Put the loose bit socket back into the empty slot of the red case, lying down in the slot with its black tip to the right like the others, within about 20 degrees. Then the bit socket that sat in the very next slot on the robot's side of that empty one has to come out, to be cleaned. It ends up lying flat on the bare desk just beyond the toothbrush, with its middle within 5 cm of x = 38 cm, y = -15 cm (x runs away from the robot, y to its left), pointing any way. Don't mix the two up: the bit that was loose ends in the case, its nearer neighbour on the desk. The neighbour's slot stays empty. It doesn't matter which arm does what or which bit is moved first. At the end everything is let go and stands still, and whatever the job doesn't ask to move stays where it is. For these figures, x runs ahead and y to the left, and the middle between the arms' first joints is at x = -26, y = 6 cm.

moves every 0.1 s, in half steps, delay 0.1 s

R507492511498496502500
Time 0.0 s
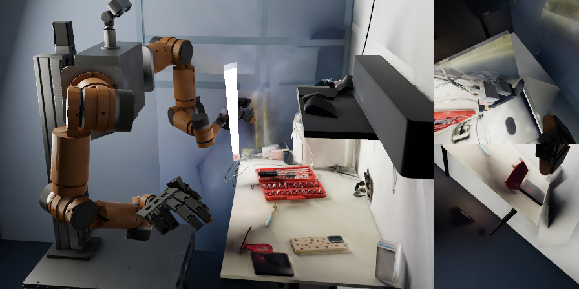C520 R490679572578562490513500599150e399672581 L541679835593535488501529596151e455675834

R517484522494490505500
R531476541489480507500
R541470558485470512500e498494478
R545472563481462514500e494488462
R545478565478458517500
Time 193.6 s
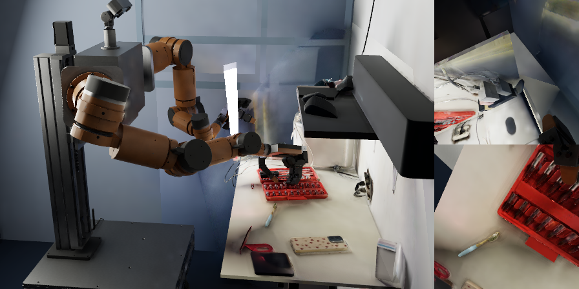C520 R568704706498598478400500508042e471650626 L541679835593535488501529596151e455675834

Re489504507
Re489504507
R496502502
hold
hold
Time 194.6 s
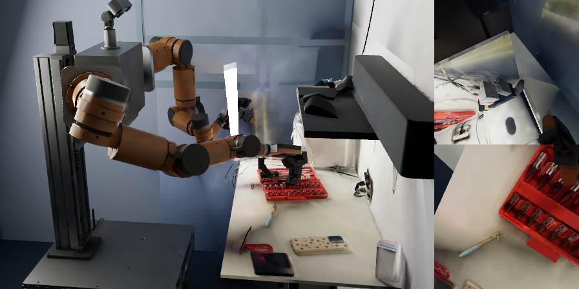C520 R568704706498598478400500508042e470651626 L541679835593535488501529596151e455675834

R512496503512498497492
R519506506523498493492
R518514500524500495492
R518514500524500495492
R512512499512500497500
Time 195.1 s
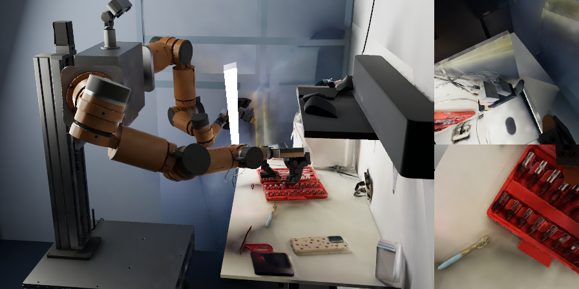C520 R571704707502600495400502507026e471652622 L541679835593535488501529596151e455675834

R502512496
R500506500
R500506500
hold
hold
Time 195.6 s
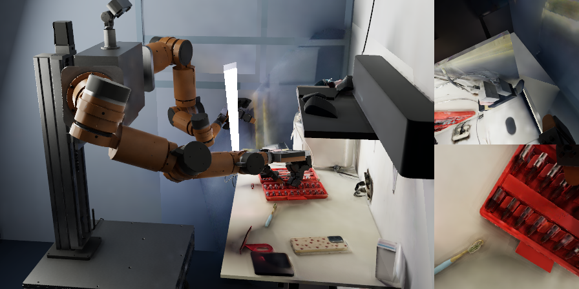C520 R572706707503600498400503507025e471652622 L541679835593535488501529596151e455675834

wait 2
R501500506
R501500510
R501502506
R500504502
hold
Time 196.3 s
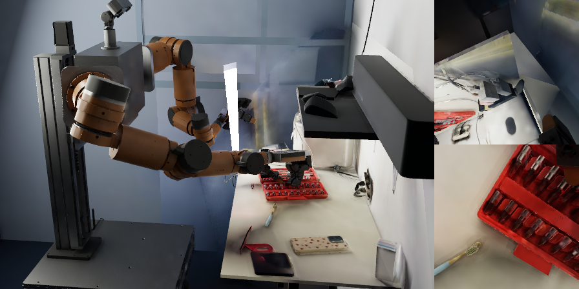C520 R573707708503600498400503507025e471651623 L541679835593535488501529596151e455675834

hold
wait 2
R500496500
R500494498
R500498498508490495495
R500502498513480489495
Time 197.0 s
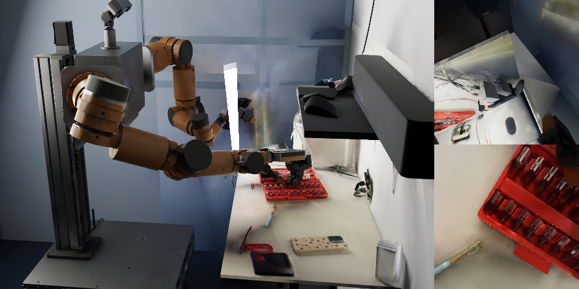C520 R572706708503600500400503505023e472651622 L541679835593535488501529596151e455675834

R505504491503488492500
R503506494
hold
hold
hold
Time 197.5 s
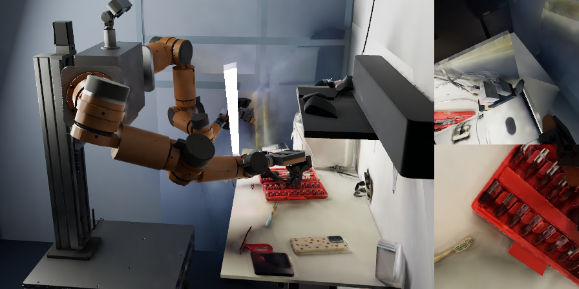C520 R573706708507600504400507499020e475652617 L541679835593535488501529596151e455675834

R500502500
R500504500
hold
R500502500
hold
hold
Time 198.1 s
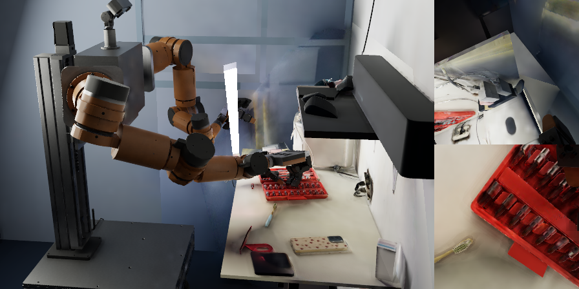C520 R573707708507600504400507499020e475652617 L541679835593535488501529596151e455675834

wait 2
R500498498
R500496498
R500498500500490500500
R498500500500482500500
R504500496496490496500
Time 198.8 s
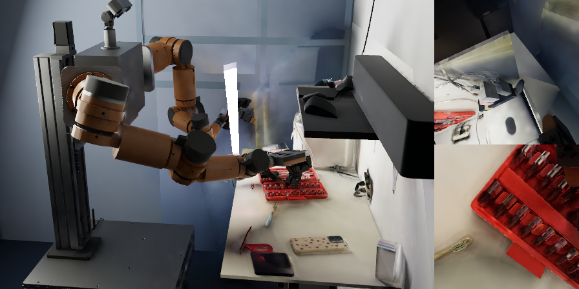C520 R572706708506600506400506494021e477651615 L541679835593535488501529596151e455675834

R504502496
hold
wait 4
R500502500
R500504500
hold
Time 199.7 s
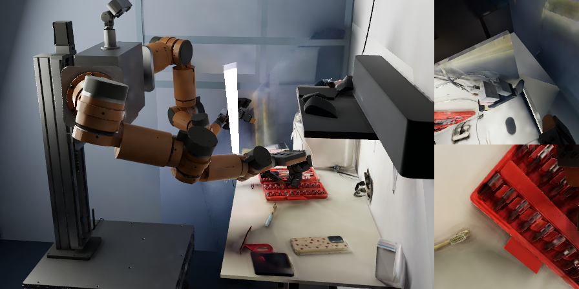C520 R572707708507600504401508491021e479649613 L541679835593535488501529596151e455675834

hold
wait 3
R500496500
R500490500
R500492500497516508507
R502494500492532515507
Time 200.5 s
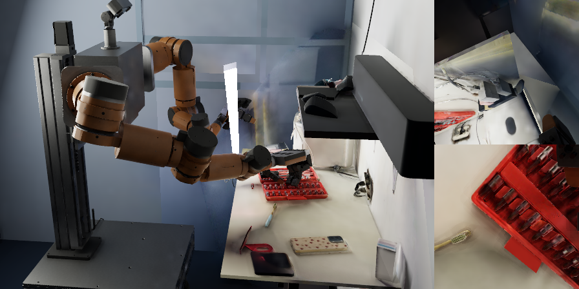C520 R573706707506600502400506493023e479649614 L541679835593535488501529596151e455675834

R497498506499518510500
R493504511505502506500
hold
hold
hold
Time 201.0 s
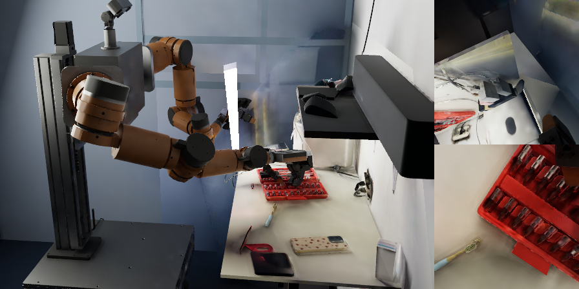C520 R573706708501600500400501504028e475650619 L541679835593535488501529596151e455675834

hold
R500502500
R500504500
hold
hold
hold
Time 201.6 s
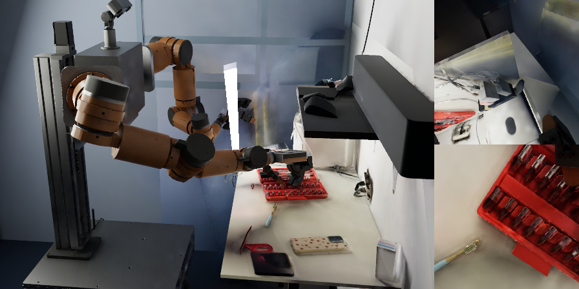C520 R573706708500600500400500504028e475650620 L541679835593535488501529596151e455675834

hold
R502500500
R504502502
hold
hold
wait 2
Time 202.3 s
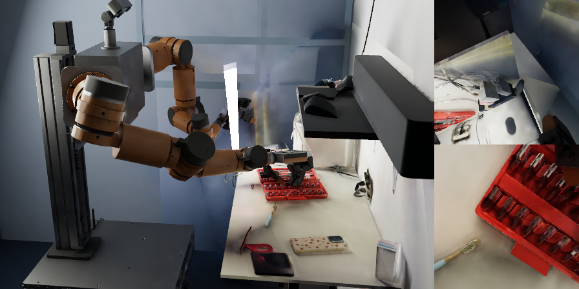C520 R573707708500600500400500504028e475650620 L541679835593535488501529596151e455675834

R498502498500500500494
R496502496500500500494
hold
hold
hold
hold
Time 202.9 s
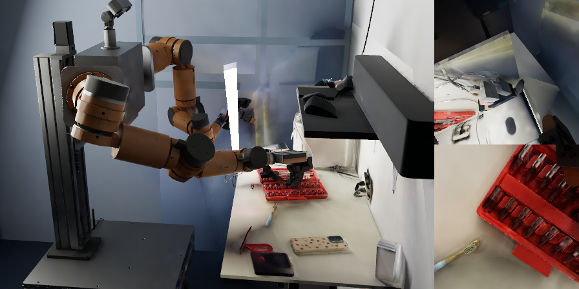C520 R573707708500600500400500504022e475650620 L541679835593535488501529596151e455675834

R500502500
R500504500
hold
hold
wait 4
R500500500500500500490
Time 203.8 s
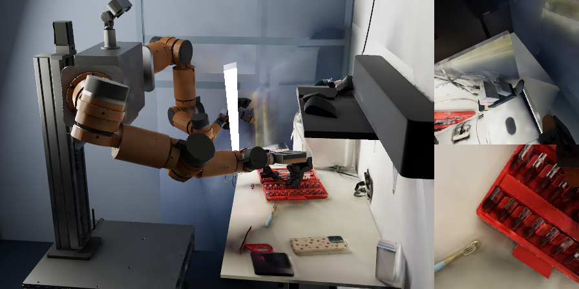C520 R573707708500600500400500504022e475650620 L541679835593535488501529596151e455675834

R500500500500500500490
hold
hold
hold
hold
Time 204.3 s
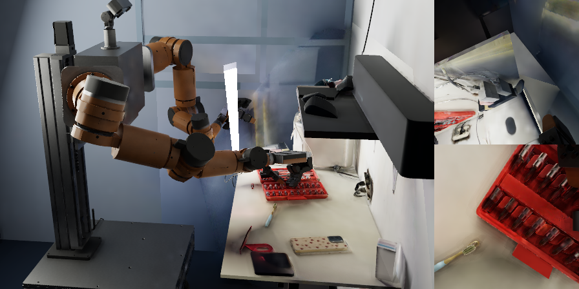C520 R573707708500600500400500504013e475650620 L541679835593535488501529596151e455675834

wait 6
R500496500
R500494500
R500494500
R500494500
R500494500
R500500500
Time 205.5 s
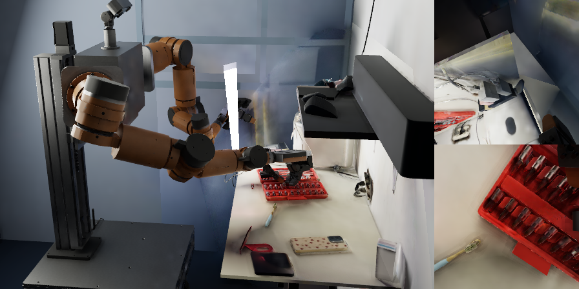C520 R573706708500600500400501504013e475651619 L541679835593535488501529596151e455675834

R500500500
hold
hold
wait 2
R498500500500500500516
R496500498500500500516
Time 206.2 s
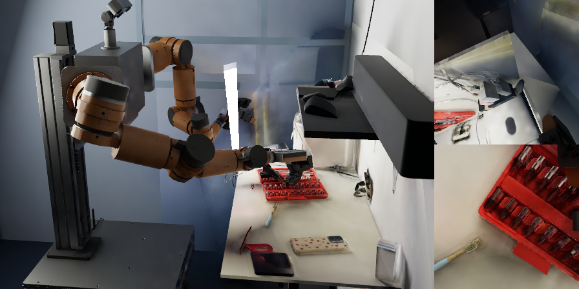C520 R572706708500600500400500504018e475651619 L541679835593535488501529596151e455675834

R498500500503492494500
R502498502507486487500
R502506496501492492500
R500508498
hold
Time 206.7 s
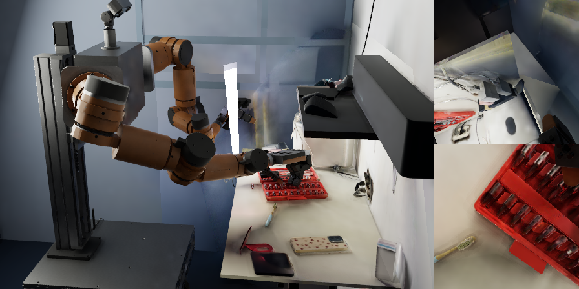C520 R572706708506600503400506498029e476651616 L541679835593535488501529596151e455675834

hold
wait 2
R500502500
R500504500
hold
hold
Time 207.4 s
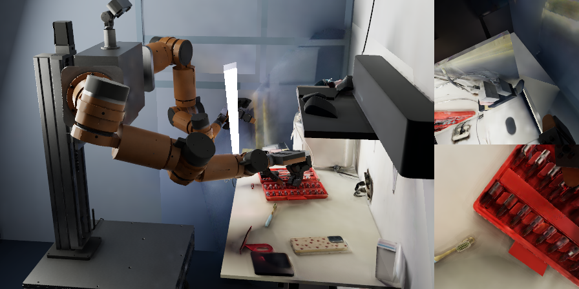C520 R572707708506600503400506498029e476651616 L541679835593535488501529596151e455675834

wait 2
R500498500
R500496498
R500498496
R500500496
hold
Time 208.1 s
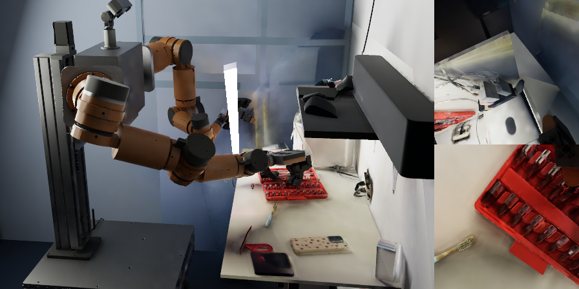C520 R572706707506600503400506498029e476652615 L541679835593535488501529596151e455675834

hold
hold
hold
R500502498
R500504498
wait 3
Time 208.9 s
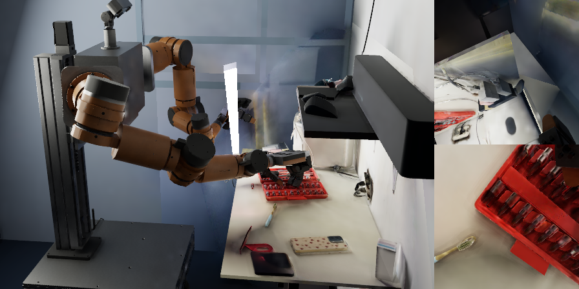C520 R572707707506600503400506498029e476652615 L541679835593535488501529596151e455675834

hold
R500502500500500502494
R498506500499500506494
hold
hold
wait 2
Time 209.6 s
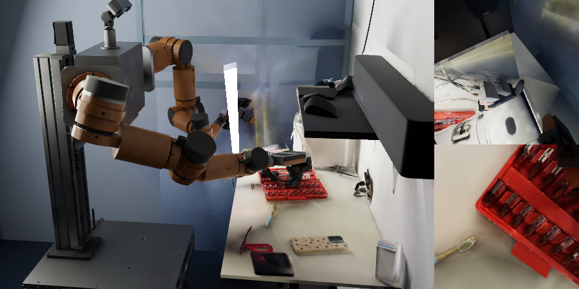C520 R572707707503600502400503498023e477651615 L541679835593535488501529596151e455675834

R500498502
R502498502
R500502500500500500494
R498504500500500500494
hold
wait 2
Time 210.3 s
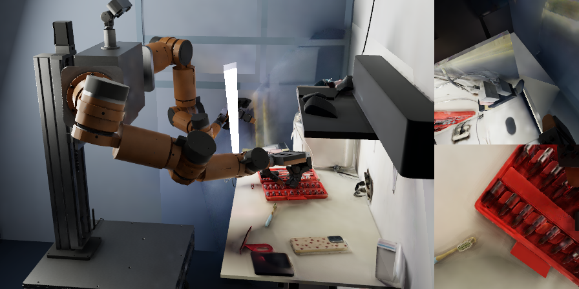C520 R572707707504600502400504498017e477651615 L541679835593535488501529596151e455675834

hold
R502500500
hold
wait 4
R502500500
hold
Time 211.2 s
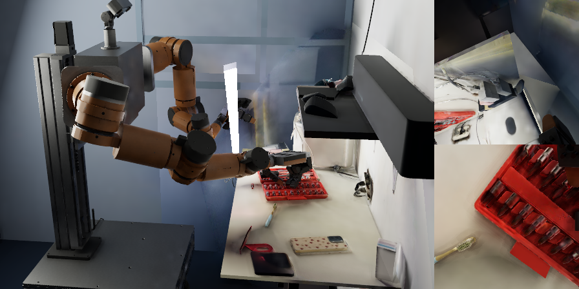C520 R572707707503600502400503498017e477651616 L541679835593535488501529596151e455675834

R502498500
hold
R502498500
R502496500
hold
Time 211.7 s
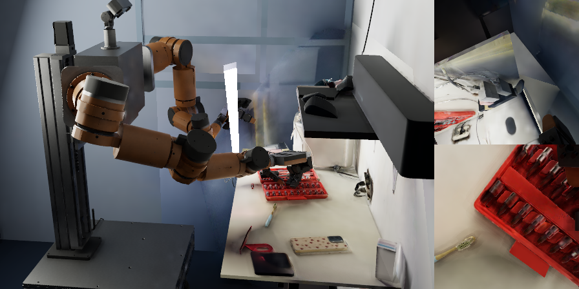C520 R572707707503600502400503498017e477650615 L541679835593535488501529596151e455675834

hold
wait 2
R500490500
R500480498
R500464482
R502452466
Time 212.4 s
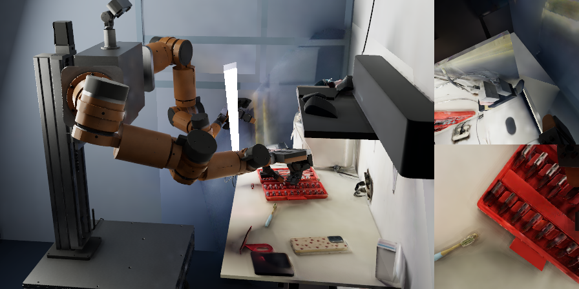C520 R572703706503600502400503498017e478650612 L541679835593535488501529596151e455675834

R509460433502500496500
R511468412501500494500
R515486400499502494500
R513494400499500492500
R515504398497500492500
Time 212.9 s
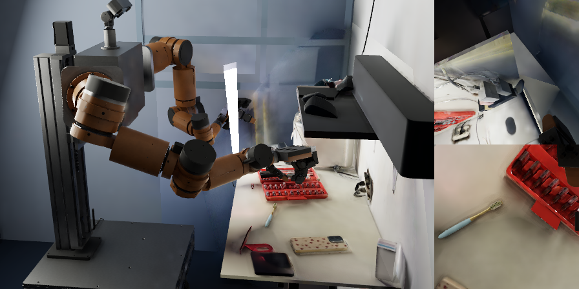C520 R574695687508600503400508498017e479651590 L541679835593535488501529596151e455675834

R515512400497502492500
R516520406499502494500
R513528414500500496500
R510534428
R509536439
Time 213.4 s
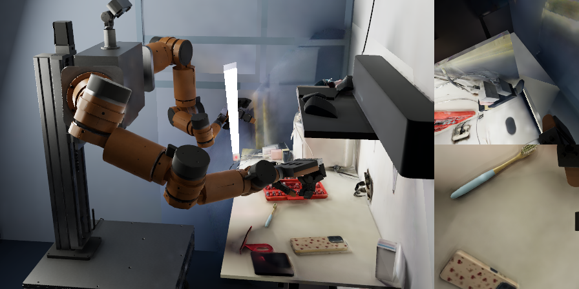C520 R578700662513599503401513498017e476650573 L541679835593535488501529596151e455675834

R506534459
R503534472
R500526484
R499518492
R498508498e490512505
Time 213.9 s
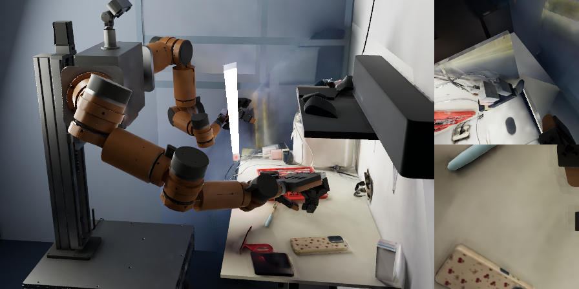C520 R579707653513599502401514498017e475651570 L541679835593535488501529596151e455675834

Re492510505
hold
hold
hold
R500490502
R499476506
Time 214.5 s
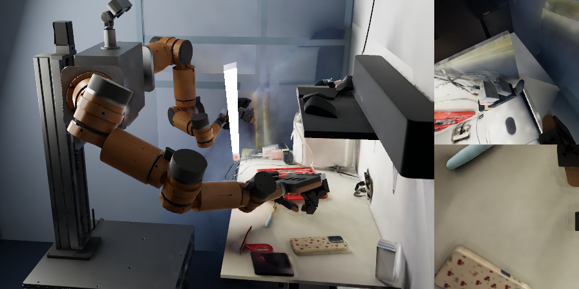C520 R579708653513599502401513498017e474652571 L541679835593535488501529596151e455675834

R495462529500500500511
R492454551500500500511
R487458580502500504500
R483466600503500508500
R482476611503498510500
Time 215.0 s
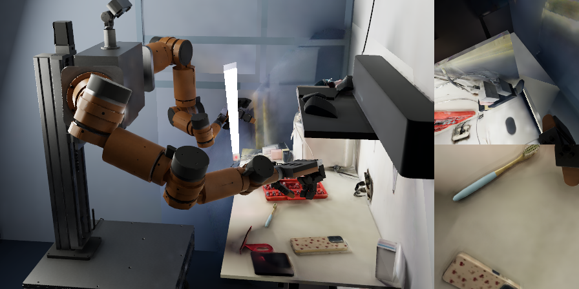C520 R577698667511599502401511499029e477651575 L541679835593535488501529596151e455675834

R484486612503498510500
R486498610
R488506608500500504500
R488516594
R493520579
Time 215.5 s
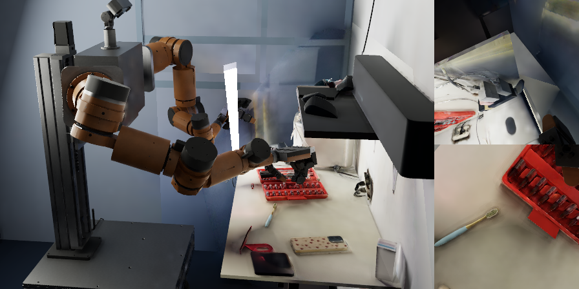C520 R573697695504600503400504499029e480651598 L541679835593535488501529596151e455675834

R494526557
R496528541
R498524522
R497518508
R498510502
